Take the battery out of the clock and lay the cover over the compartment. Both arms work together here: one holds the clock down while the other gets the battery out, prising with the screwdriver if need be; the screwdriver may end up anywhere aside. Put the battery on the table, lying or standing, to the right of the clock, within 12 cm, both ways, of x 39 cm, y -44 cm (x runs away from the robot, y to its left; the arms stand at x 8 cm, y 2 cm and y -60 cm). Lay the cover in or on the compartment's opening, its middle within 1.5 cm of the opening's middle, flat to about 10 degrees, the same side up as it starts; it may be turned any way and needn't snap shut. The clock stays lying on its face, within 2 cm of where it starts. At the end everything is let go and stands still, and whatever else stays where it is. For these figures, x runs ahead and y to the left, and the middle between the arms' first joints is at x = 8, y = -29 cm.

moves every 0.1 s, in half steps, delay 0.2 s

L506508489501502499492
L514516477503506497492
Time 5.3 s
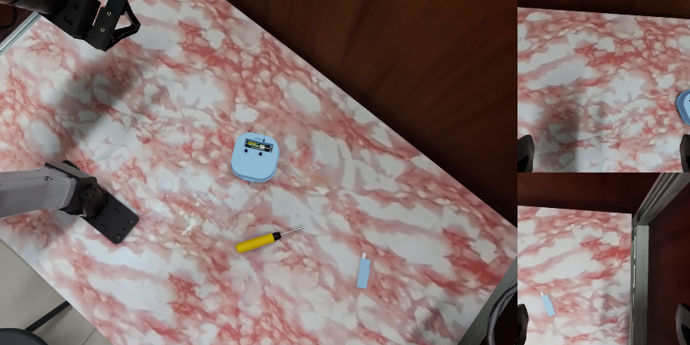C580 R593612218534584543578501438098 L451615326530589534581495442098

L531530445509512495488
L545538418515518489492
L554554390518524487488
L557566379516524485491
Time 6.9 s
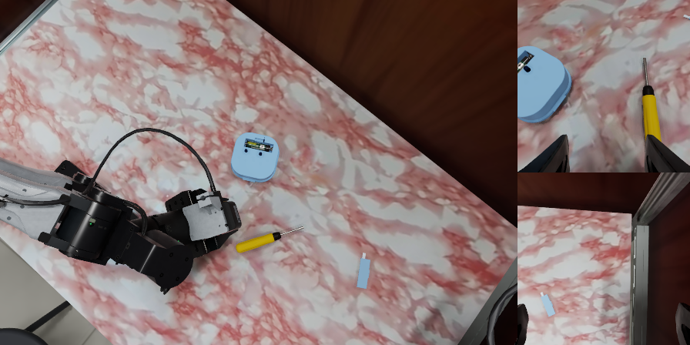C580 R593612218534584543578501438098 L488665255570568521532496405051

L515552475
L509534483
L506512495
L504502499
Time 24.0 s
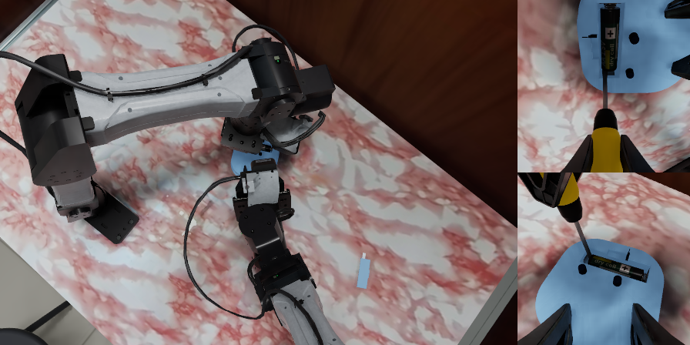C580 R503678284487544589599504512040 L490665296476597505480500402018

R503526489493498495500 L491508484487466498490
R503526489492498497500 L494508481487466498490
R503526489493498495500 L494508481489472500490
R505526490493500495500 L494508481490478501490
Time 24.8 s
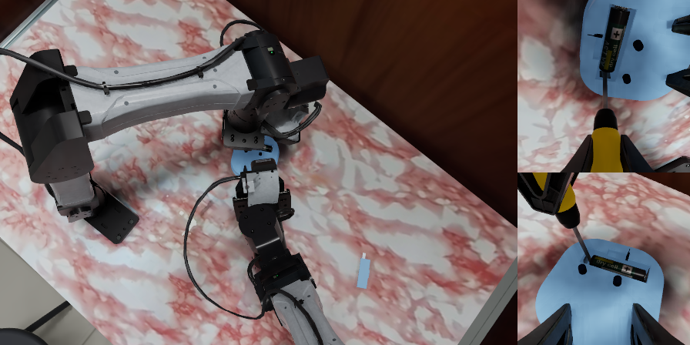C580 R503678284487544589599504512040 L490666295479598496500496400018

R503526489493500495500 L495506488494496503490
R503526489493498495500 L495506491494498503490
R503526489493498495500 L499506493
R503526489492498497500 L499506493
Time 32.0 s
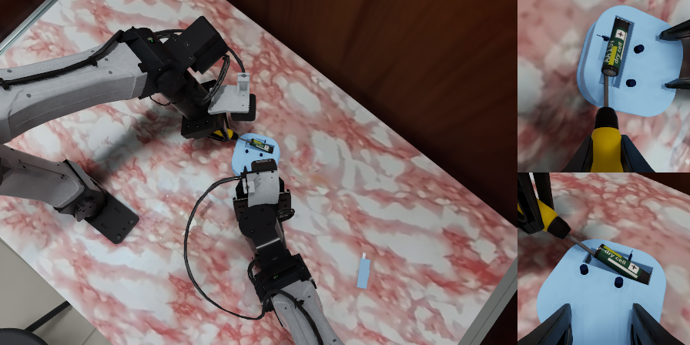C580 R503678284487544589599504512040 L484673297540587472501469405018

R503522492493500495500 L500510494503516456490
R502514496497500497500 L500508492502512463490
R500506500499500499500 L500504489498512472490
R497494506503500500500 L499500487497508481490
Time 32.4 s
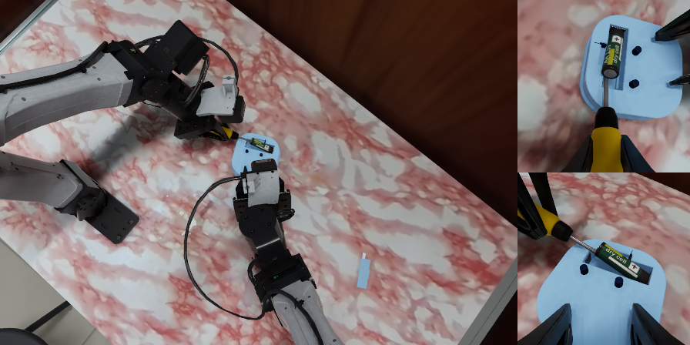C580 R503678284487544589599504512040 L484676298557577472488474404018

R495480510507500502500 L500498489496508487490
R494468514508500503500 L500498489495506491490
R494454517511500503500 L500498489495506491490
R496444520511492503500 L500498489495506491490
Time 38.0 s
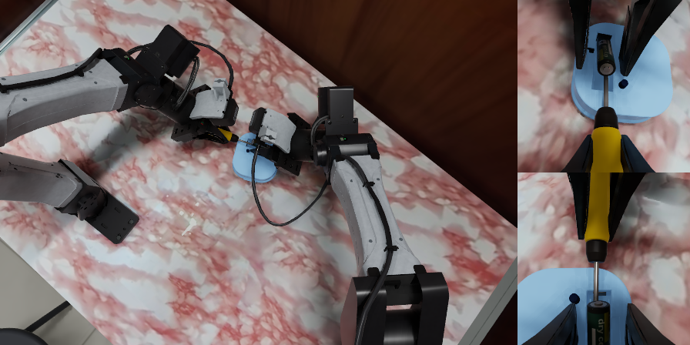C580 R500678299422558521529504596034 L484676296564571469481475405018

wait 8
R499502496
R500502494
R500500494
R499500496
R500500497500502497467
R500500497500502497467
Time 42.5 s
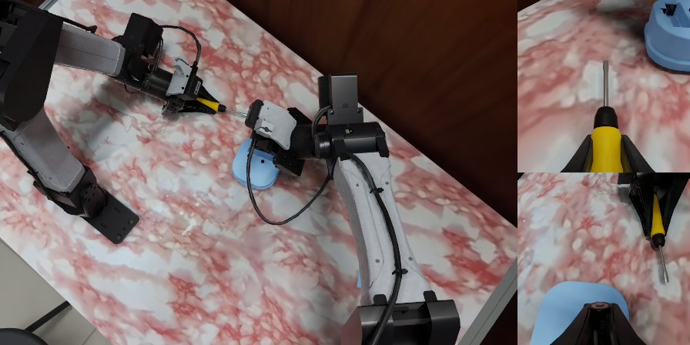C580 R500667297425563518530509595013 L477687315586544472472494404018

R491462508510498507490 L496500493497500497523
R496478504505498506490 L497500494497500497518
R497490503
hold
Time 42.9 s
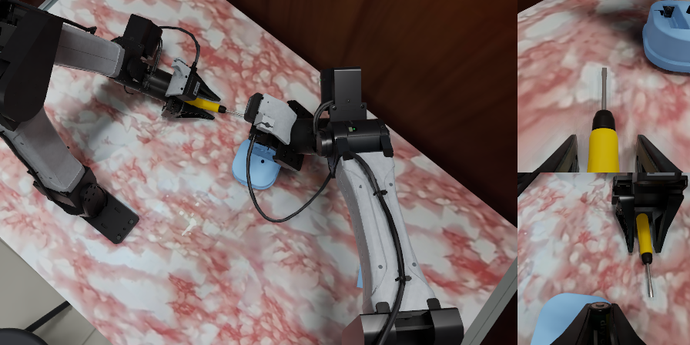C580 R499662298423560520529506595013 L477687315586543472472494404040

hold
R501504501
R501504501
R501504501
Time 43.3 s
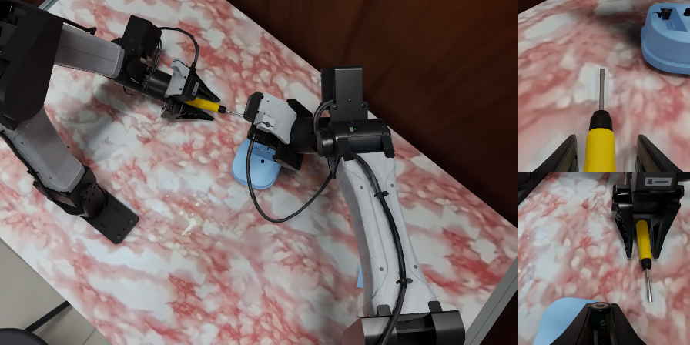C580 R498660299421558521529505596013 L477687314586542472472493404040

R501504501
R501504501
R501504501
R501504501
R501504501
R501504501
R501504501
R501504501
R500504500
R501506499
R501506499
R513508493499508496490 L499492501501500501500
R525512488496514493490 L499486501501500504500
R557522464489534485490 L494464503505502509500
R583522448487552480490 L491442508511502512500
R622522437478572474490 L484416518522510515500
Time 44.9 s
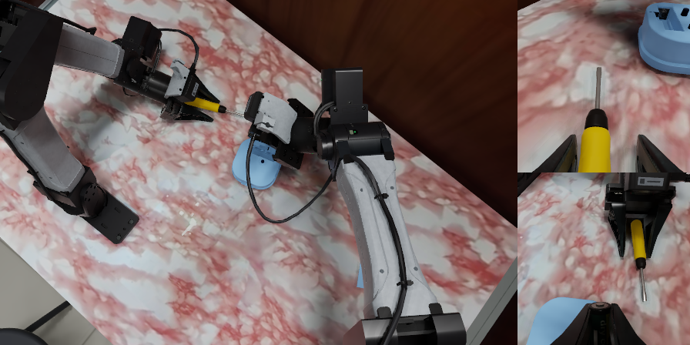C580 R499661299423559524531502595013 L476687313586542470472489405040

R646528431473586471490 L475404523526516517500
R657540429467594470490 L462408521535526517500
R662550425463598472490 L451418518540534517500
R663554423461598476490 L455438517542534513500
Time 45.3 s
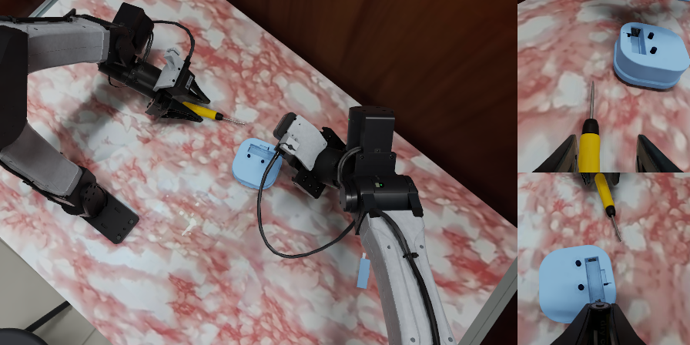C580 R517662289442569543560502580013 L472675310579549464469480407040

R663552421461598479490 L463454515541530509500
R645558424464586481490 L477472513532522506500
R624566425467576487490 L487482512525514501500
R585578433473554492490 L495486513520508501500
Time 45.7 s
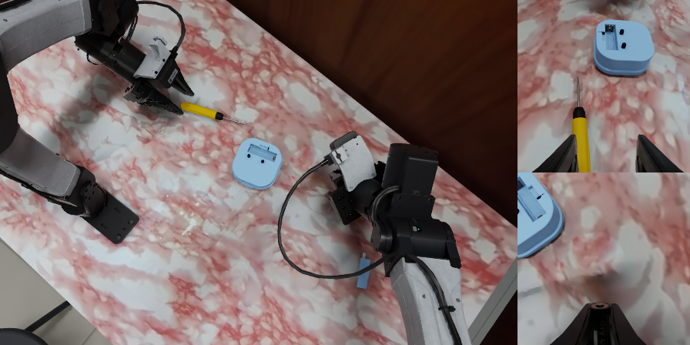C580 R542667278473582551590503543013 L465666311570558458458486410040

R558586442480538494490 L497484511514504501500
R534580455487522495490 L498482510511504500500
R520580457487514495490 L501482510511502500500
R513572461487510498490 L501484510511502500500
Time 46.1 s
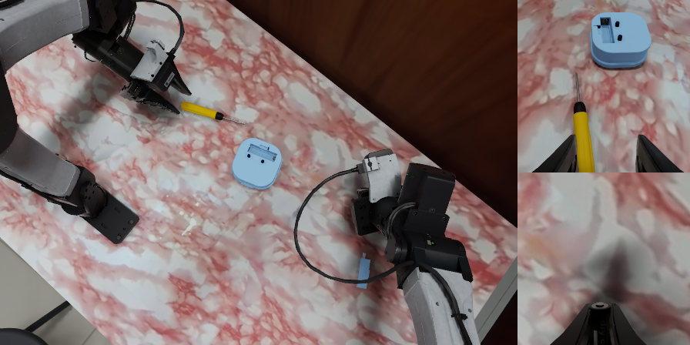C580 R554676271488587548598502519013 L464666311568560458454490412040

R512568462486508499490 L500490506506500500500
R510556466486506499514 L500496503
R510548466486506499514
R510540469486506499511
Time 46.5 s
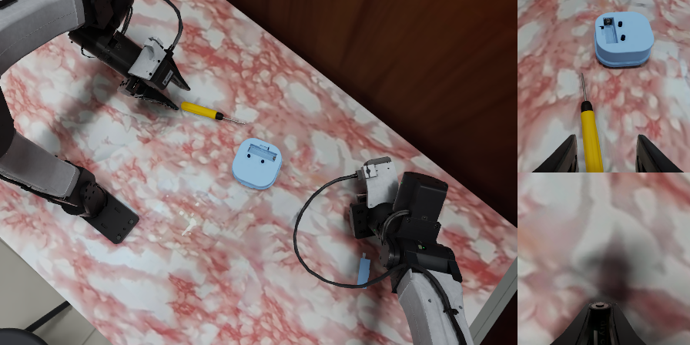C580 R555682269490587549599502517014 L464664312568562461454495412040

R510538469487506498500
R508536471489506500500
R508534471489506500500
R510528475490506498500
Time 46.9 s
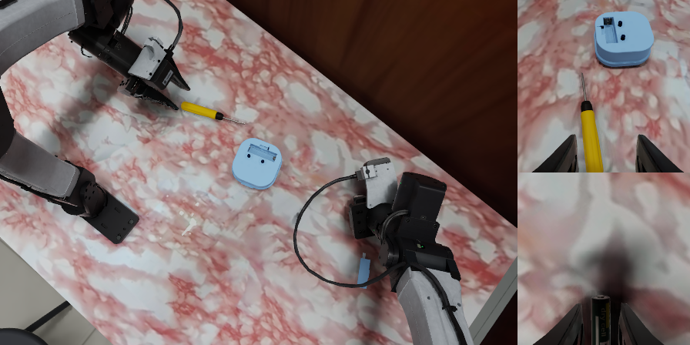C580 R555683269490587548599502517026 L464664312568562461454495412040

R509516486493504498500
R506490497499504499500
R506470503504502499500
R505454493503506497500
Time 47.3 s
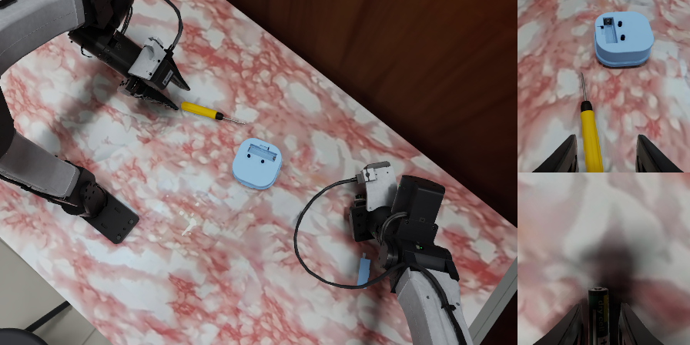C580 R556686267491588546599502515026 L464664312568562461454495412040

R506436486504510499500
R504432463504520496507
R504440442502528496507
R500464411494536497506
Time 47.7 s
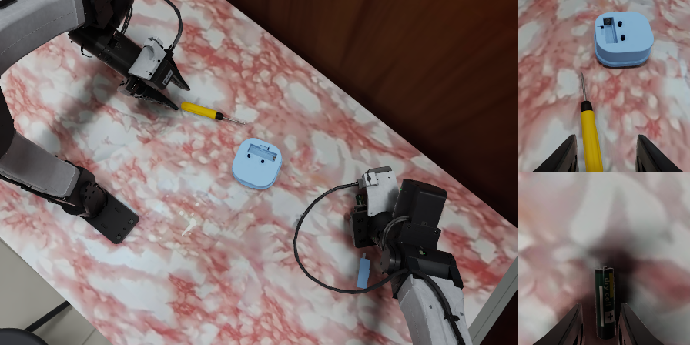C580 R556682263492589544599503512027 L464664312568562461454495412040

R496486389489540500500
R498494388489542500500
R496494395490540498500
R496494419493532498500
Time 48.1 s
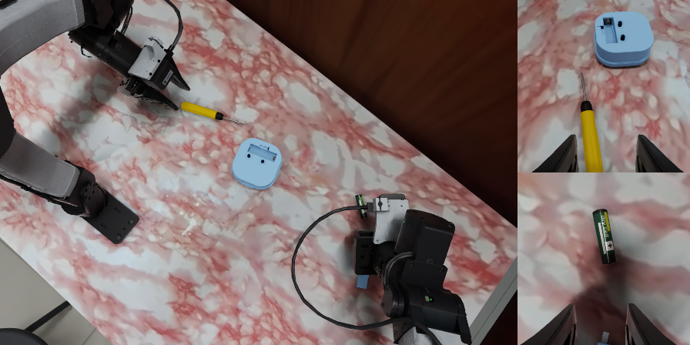C580 R556676248499591542600503495034 L464664312568562461454495412040

R497496438494526500500
R499500463497516500500
R497502479499510499500
R498502489
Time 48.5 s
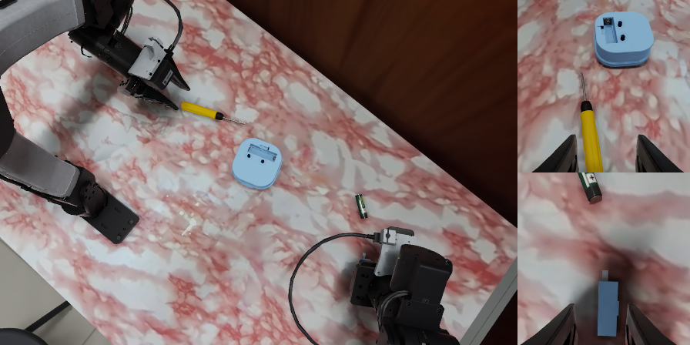C580 R555675235505592538598503479034 L464664312568562461454495412040

R498502489
R496500490
R496500490
R496500493
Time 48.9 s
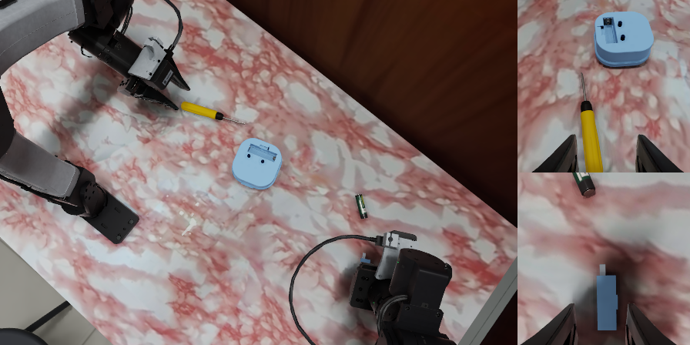C580 R556675234507592537597503476034 L464664312568562461454495412040

R499502496
hold
hold
hold
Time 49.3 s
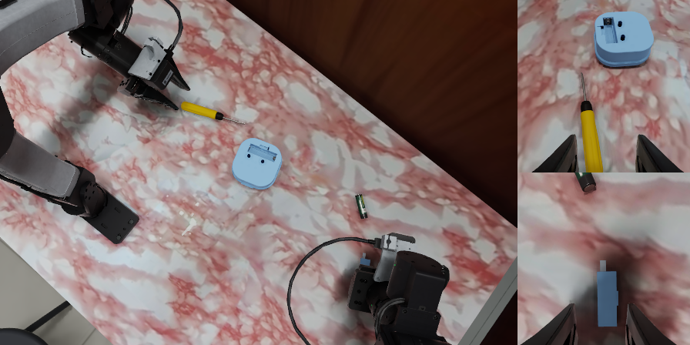C580 R555675233507593537597502476034 L464664312568562461454495412040

hold
R500506500
R501512501
R504526507
R508536514
R508546512
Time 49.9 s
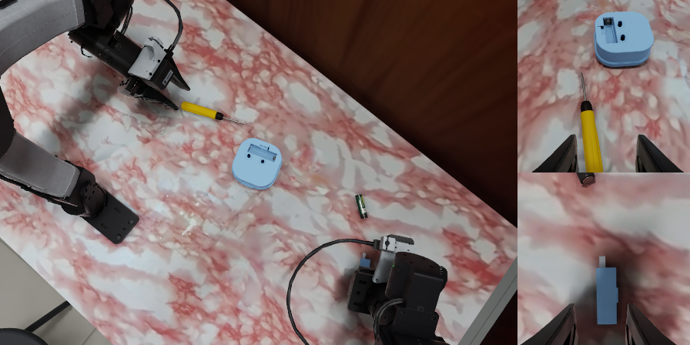C580 R555676233507593537597502476034 L464664312568562461454495412040

R508548506
R507540505
R506534503
R506528503
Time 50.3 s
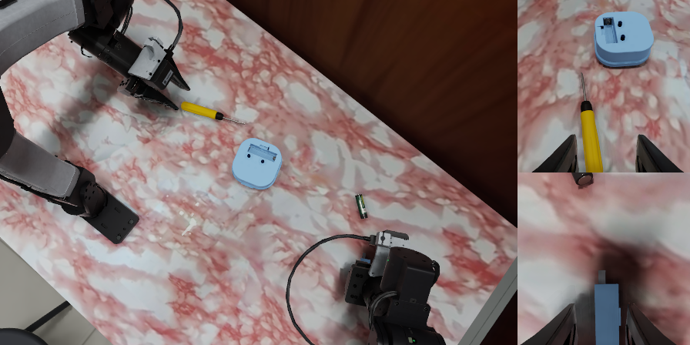C580 R555682235508592538597502476034 L464664312568562461454495412040

R504526502
R504520502
R504516502
R506510503
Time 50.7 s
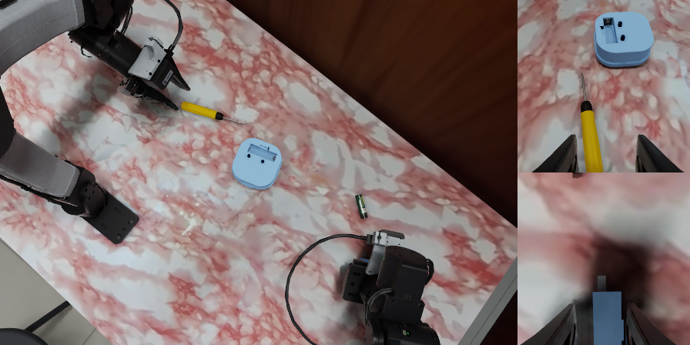C580 R556687235508593537597502476034 L464664312568562461454495412040

R506508503
R506506503499498501495
R506506503499498501495
R506504503500498500494
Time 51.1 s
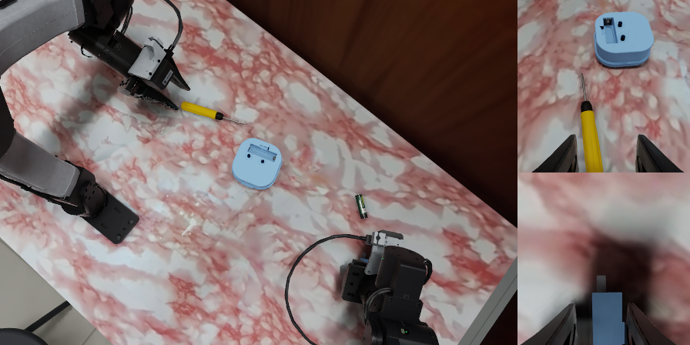C580 R555688234507593537597502476034 L464664312568562461454495412040

R507504505500500500494
R506504503500500500494
R504504502499500501494
R503502500499500501494
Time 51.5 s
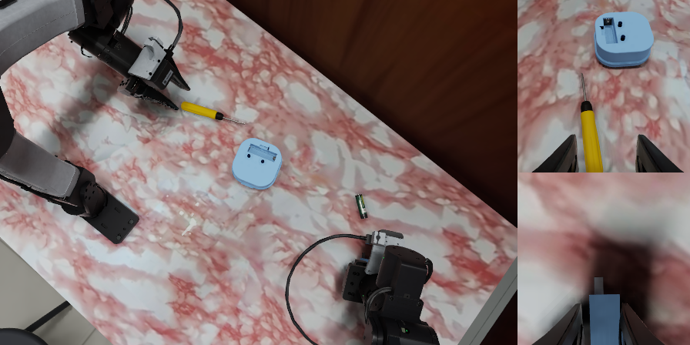C580 R556688235507593537597502476025 L464664312568562461454495412040

R503502500497500500494
R500502500497500500494
R500502500497500500494
R500502500499500501495
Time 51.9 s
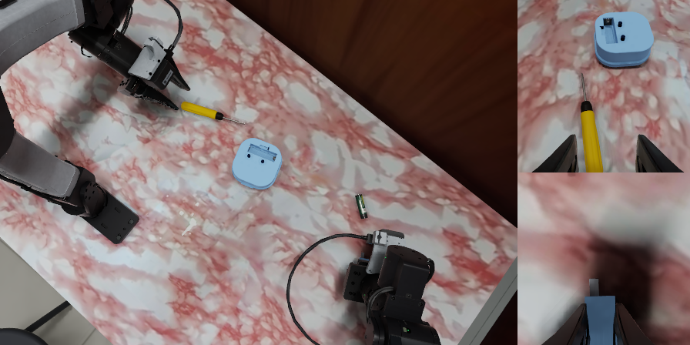C580 R556688235507592537597502477019 L464664312568562461454495412040

R500502500499500501507
hold
hold
hold
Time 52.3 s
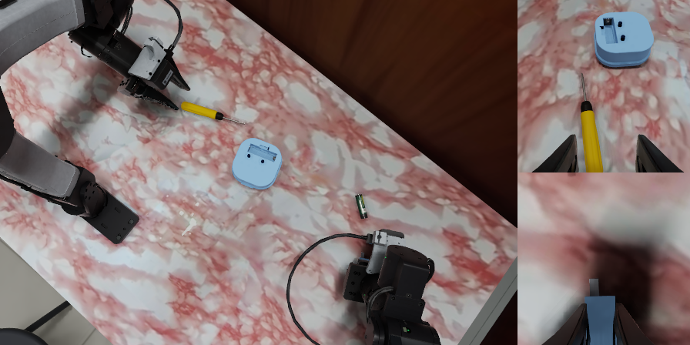C580 R556688235507592537597502477019 L464664312568562461454495412040

hold
R500496500
R500490500
R490472512500494500500
R480454529500486500500
R456432565504470499500
R435414598510456499500
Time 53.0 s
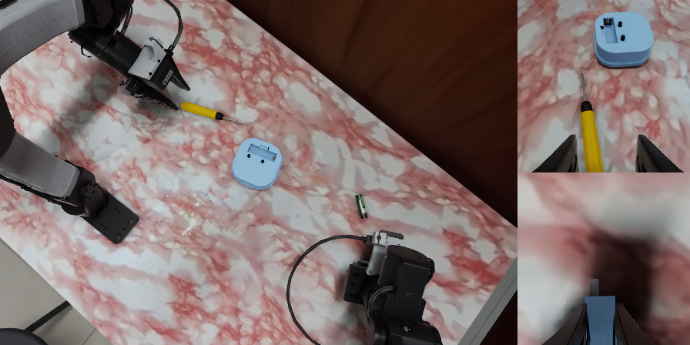C580 R556688234506594535597502477019 L464664312568562461454495412040

R413410618511444500500
R400416625511436500500
R386432630510430502500
R379446628508428503500
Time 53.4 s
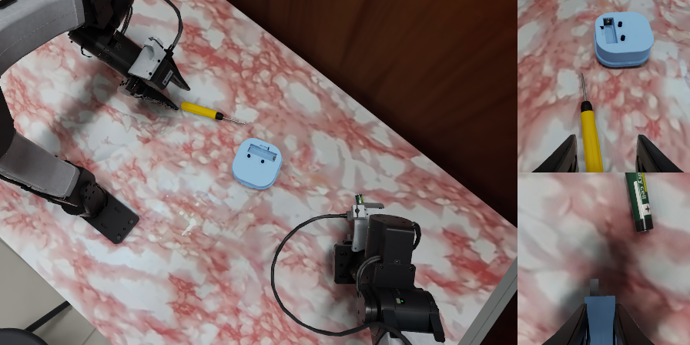C580 R546677248500594533600501499019 L464664312568562461454495412040

R374466626507426505500
R374478626505424506500
R375486621505426506500
R375490618508428506500
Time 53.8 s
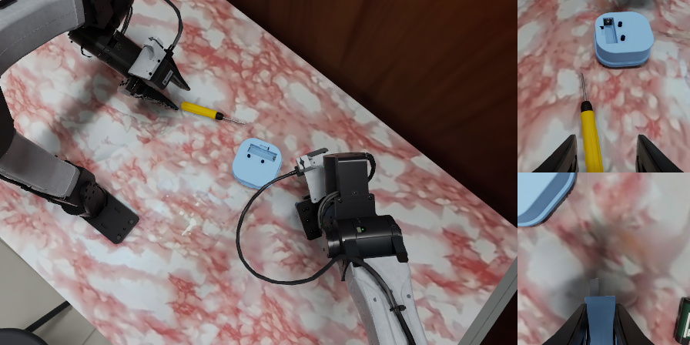C580 R531672268489594532595501531019 L464664312568562461454495412040

R388490600510442507500
R403492584510452507500
R431490555507468507500
R447488537507480507500
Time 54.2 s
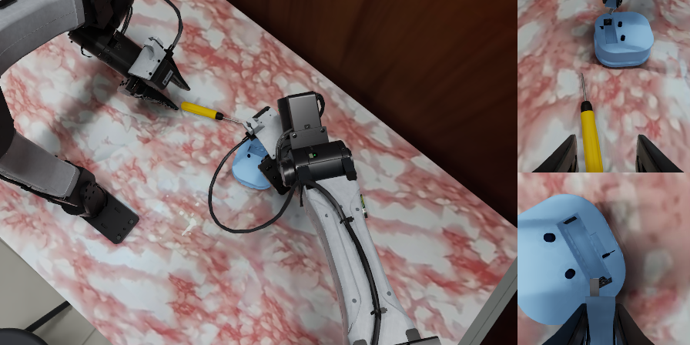C580 R513675288479594525579502561019 L464664312568562461454495412040

R462484518505488506500
R468480510505492506500
R472480504503494506500
R473480503503494506500
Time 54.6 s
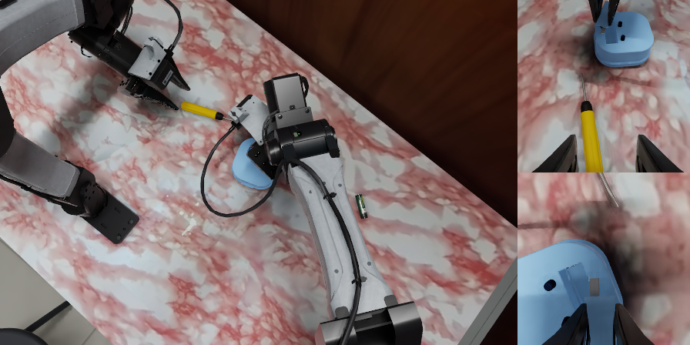C580 R507677296475594524572501569019 L464664312568562461454495412040

R473480506503496506500
R473482506504496507500
R477484505503496506500
R487490501
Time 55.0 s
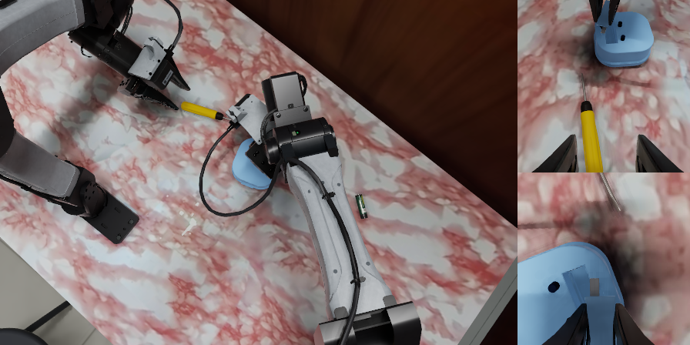C580 R506676296475594524571501570019 L464664312568562461454495412040

R494492503
hold
hold
hold
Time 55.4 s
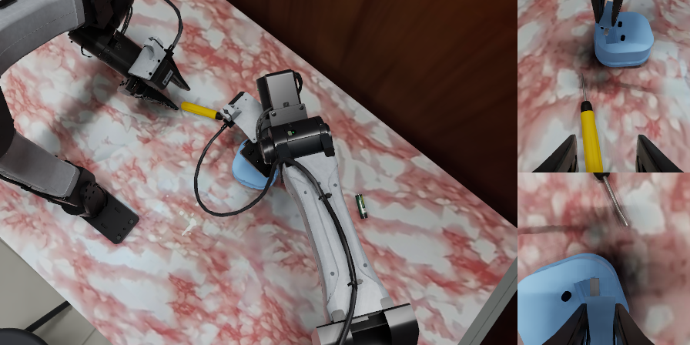C580 R504674296472593524570502572019 L464664312568562461454495412040

R500504500
R499506501
R499512501
R498518504
R498522504
R498524504
R499522501
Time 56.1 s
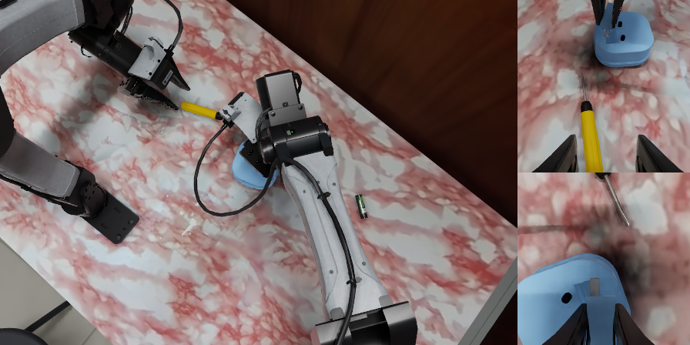C580 R503675297472593524570503572019 L464664312568562461454495412040

R500522497
R502522496
R502522493
R502520493
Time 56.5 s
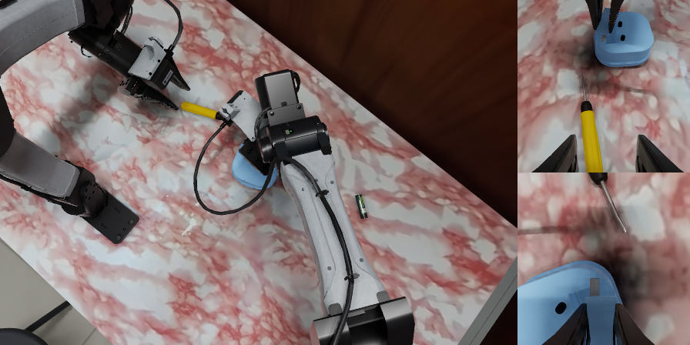C580 R503676298472593525570502572019 L464664312568562461454495412040

R502518493
R502518493
R503518492
R503518492
R503514492
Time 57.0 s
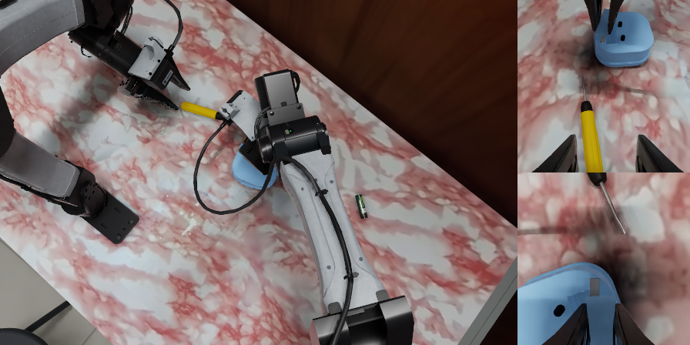C580 R503676298472592525570502572019 L464664312568562461454495412040

R502508496
R501504499
hold
hold
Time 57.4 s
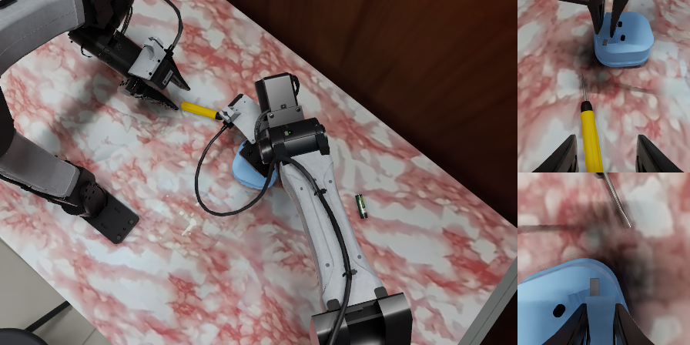C580 R503678297472593524570502572019 L464664312568562461454495412040

R501500499500500500514
R501500499500500500510
hold
hold
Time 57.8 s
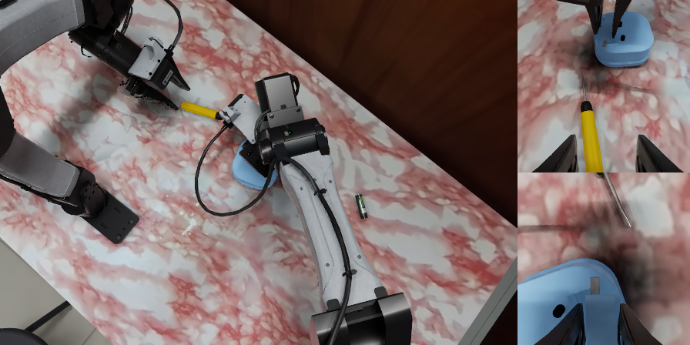C580 R503679297472593524570503572027 L464664312568562461454495412040

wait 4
R500494503
R498490504504500502500
R497478508507500502500
R495468510508500503500
R504448502508500503540
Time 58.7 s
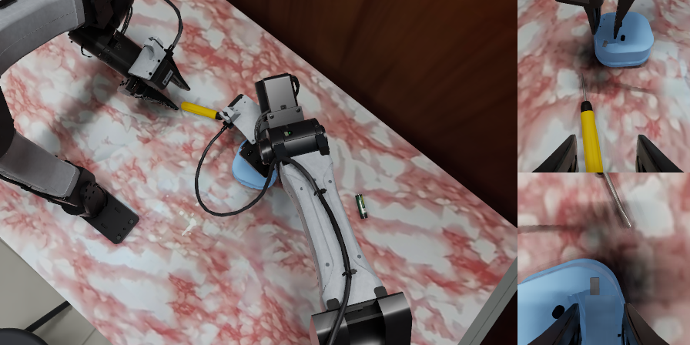C580 R503679297472593524570502572030 L464664312568562461454495412040

R514426495508500503540
R536398475508500503540
R554372458511500503530
R567372455513500505518
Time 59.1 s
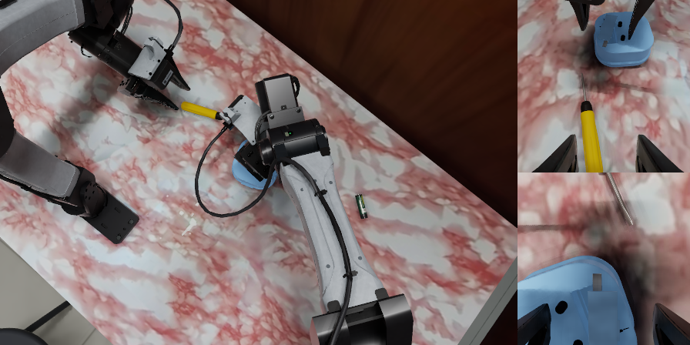C580 R503677296472593523570503572074 L464664312568562461454495412040

R570386455513500505505
R551424467508498503500
R531452474
R515470486
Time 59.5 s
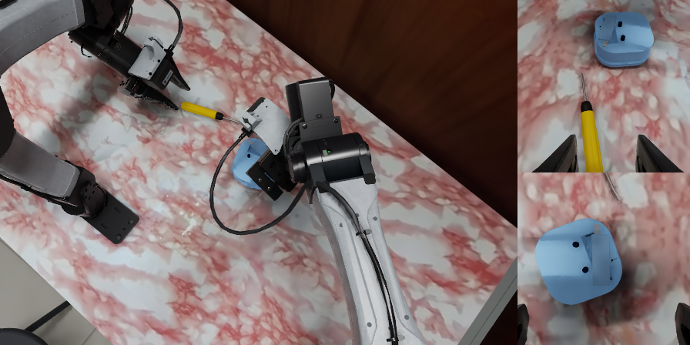C580 R512661289471592527570501571098 L464664312568562461454495412040

R510476488
R512474492
R512472492
R512470495
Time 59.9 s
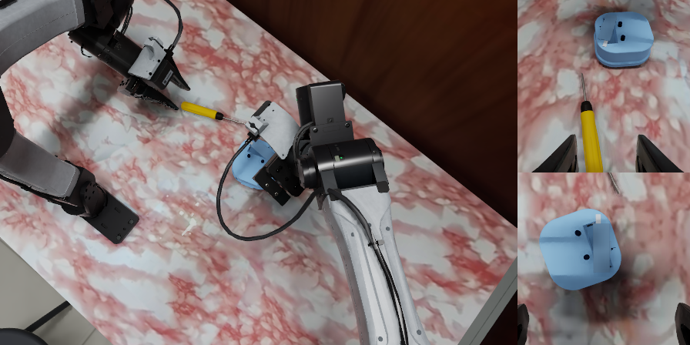C580 R514659287471592527569501572098 L464664312568562461454495412040

R512472495
R509474498
R504482499
R501494499
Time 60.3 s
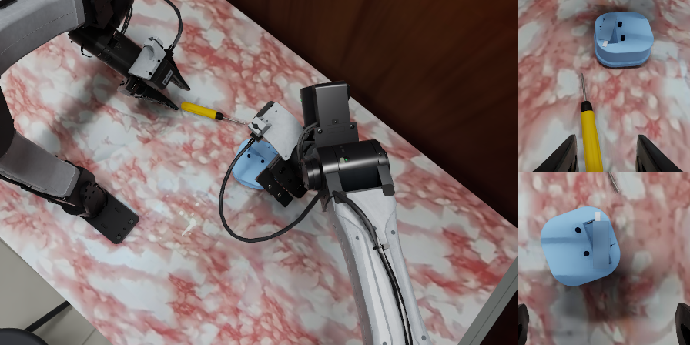C580 R515657287471592527569501572098 L464664312568562461454495412040

hold
hold
hold
hold
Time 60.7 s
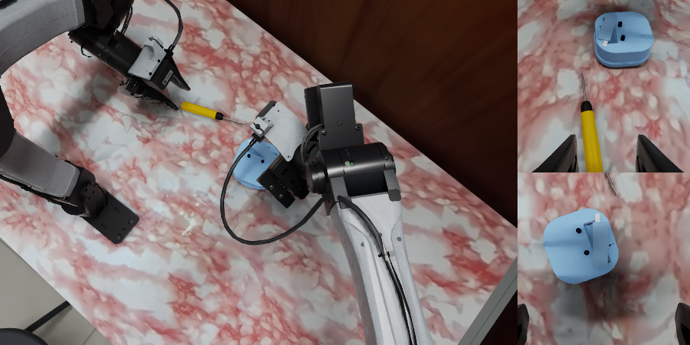C580 R515656286470591528569500572098 L464664312568562461454495412040

hold
hold
hold
hold
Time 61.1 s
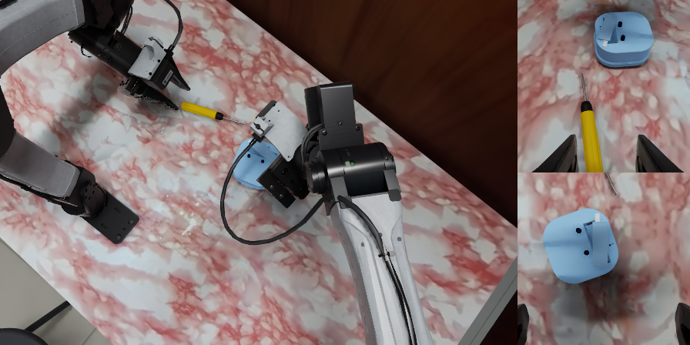C580 R515656286470591528569500572098 L464664312568562461454495412040

hold
hold
hold
hold
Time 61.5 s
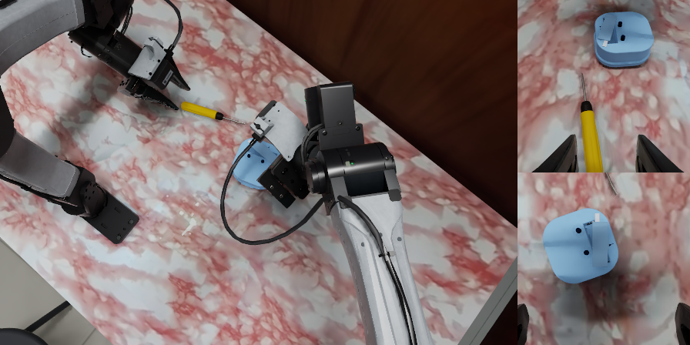C580 R515656286470591528569500572098 L464664312568562461454495412040

hold
hold
hold
hold
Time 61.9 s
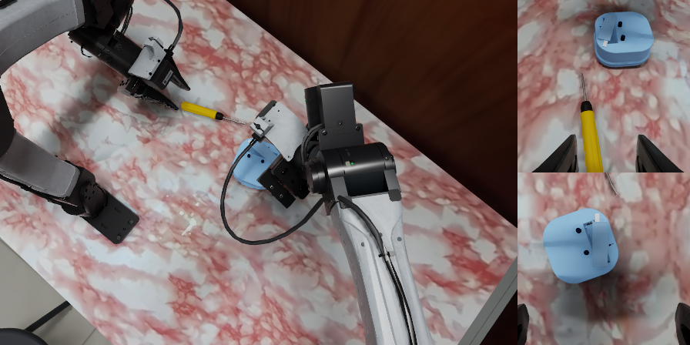C580 R515656286470591528569500572098 L464664312568562461454495412040

done
